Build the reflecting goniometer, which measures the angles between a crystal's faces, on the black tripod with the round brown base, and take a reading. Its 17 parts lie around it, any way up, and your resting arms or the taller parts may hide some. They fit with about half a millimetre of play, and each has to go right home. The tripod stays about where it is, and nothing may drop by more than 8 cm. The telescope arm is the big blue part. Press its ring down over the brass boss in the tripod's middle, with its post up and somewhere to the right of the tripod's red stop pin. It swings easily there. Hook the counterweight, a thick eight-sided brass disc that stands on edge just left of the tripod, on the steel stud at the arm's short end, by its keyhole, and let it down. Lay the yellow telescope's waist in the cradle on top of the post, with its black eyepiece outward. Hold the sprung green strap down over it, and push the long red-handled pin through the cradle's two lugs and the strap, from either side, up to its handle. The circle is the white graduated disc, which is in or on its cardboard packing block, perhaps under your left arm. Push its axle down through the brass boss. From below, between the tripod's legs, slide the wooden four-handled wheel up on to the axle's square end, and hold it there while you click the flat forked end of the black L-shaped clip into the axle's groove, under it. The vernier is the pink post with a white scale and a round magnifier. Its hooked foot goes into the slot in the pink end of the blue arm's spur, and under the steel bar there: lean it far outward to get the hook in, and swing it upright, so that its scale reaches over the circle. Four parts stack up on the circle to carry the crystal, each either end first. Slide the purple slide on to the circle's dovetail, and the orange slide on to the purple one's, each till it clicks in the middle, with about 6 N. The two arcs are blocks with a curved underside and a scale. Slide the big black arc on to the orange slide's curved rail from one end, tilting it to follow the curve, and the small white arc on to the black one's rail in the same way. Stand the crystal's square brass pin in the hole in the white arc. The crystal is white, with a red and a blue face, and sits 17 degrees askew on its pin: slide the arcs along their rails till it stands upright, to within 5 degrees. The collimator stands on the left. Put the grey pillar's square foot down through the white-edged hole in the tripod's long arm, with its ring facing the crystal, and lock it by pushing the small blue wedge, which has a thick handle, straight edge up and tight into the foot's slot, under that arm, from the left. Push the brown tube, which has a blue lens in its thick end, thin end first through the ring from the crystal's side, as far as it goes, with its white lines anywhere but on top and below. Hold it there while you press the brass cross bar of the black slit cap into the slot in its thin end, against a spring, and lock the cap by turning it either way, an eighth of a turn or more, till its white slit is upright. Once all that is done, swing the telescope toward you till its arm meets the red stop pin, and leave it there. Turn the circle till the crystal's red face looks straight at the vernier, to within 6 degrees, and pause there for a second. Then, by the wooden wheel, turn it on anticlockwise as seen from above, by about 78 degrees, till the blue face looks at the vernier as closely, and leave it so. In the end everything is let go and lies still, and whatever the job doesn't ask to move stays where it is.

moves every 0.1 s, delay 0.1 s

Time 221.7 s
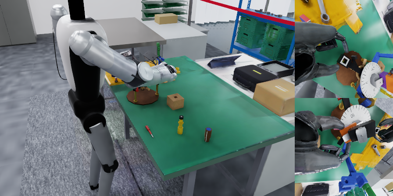C530 R509649579435570531543500590040e492611494 L479664613550534420415500447043e378635618

L502502496
L501501498
L500501499
hold
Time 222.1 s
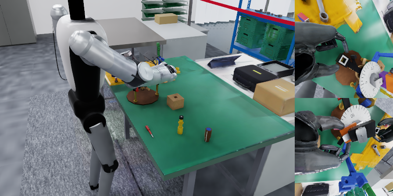C530 R509649579435570531543500590040e492611494 L480664612550534420415500447043e379635617

hold
L500501499500501500460
L500501499500501500460
L500501500500501500474
L500501500500501500473
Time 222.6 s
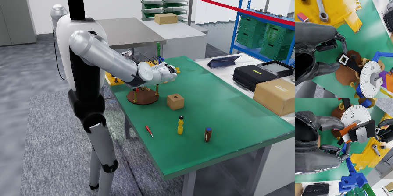C530 R509649579435570531543500590040e492611494 L480664612550534420415500447030e379635617

L500500500500500500473
hold
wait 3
R499499500500500497490
R498498500500501495490
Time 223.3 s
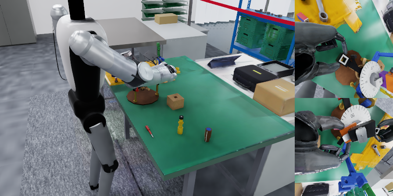C530 R509649579437571530543500590040e492611493 L480664612550534420415500447030e379635617

R497498500499501494490
R498498500498500495490
R498498500498499496490
R498498500499500496490
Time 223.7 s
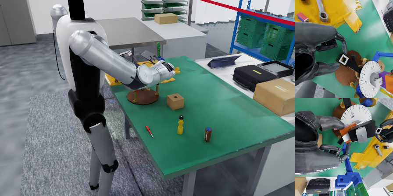C530 R508648579442576529543499590040e492613491 L480664612550534420415500447030e379635617

R498499501
R498499501
R498499501
R497499502
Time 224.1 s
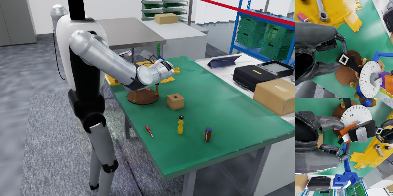C530 R507648579444578529544498590040e492613490 L480664612550534420415500447030e379635617

R497500502
R496499502
R497499501
hold
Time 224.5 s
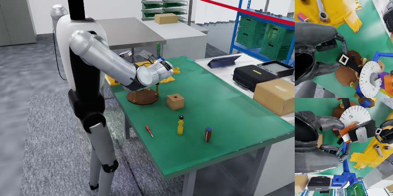C530 R506648579444578529544498590040e491614490 L480664612550534420415500447030e379635617

hold
hold
R499499501499500500490
R498499502
R497499503
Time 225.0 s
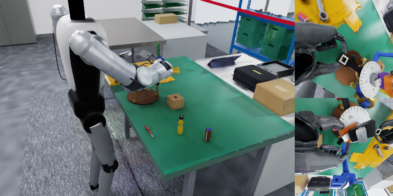C530 R506648579444578528544499590040e491614490 L480664612550534420415500447030e379635617

R496499503
R496500502
R496500502
R495500502
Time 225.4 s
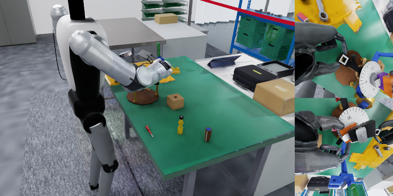C530 R505648580444578528544499590040e491614490 L480664612550534420415500447030e379635617

R494500503
R494500503
R493500504
R494500503
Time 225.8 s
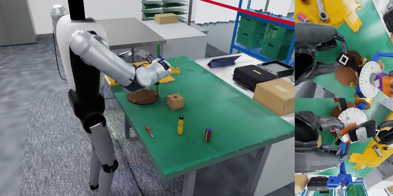C530 R504648581444578528544499590040e490615490 L480664612550534420415500447030e379635617

R494500503
R495500502
R495500502
R496500502
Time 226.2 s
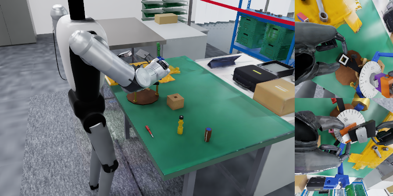C530 R502648581444578528544499590040e489616490 L480664612550534420415500447030e379635617

R496500503
R496500502
R496500502
R497500501
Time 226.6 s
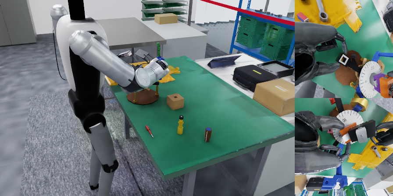C530 R501648582444578528544499590040e489616491 L480664612550534420415500447030e379635617

hold
hold
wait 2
R499500500500504500490
R499500500500509500490
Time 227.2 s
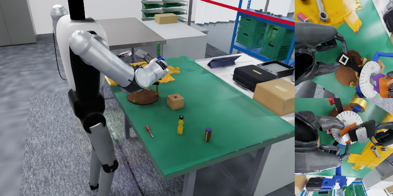C530 R500648582444578528545499590040e488617490 L480664612550534420415500447030e379635617

R499500498501512501490
R499500497501514501490
R499500497501513500490
R499500498500512500490
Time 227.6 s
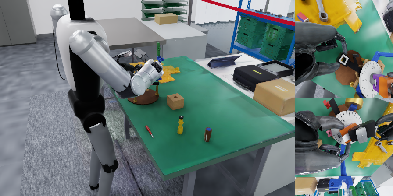C530 R500648582450578538559499581040e483622486 L480664612550534420415500447030e379635617

R499500498500507500490
hold
hold
hold
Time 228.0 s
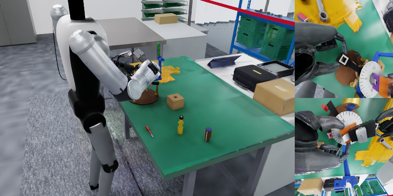C530 R500648581453578542566499575040e479625484 L480664612550534420415500447030e379635617

hold
L500500500500500500520
L500500500500500500520
L500500500500500500517
hold
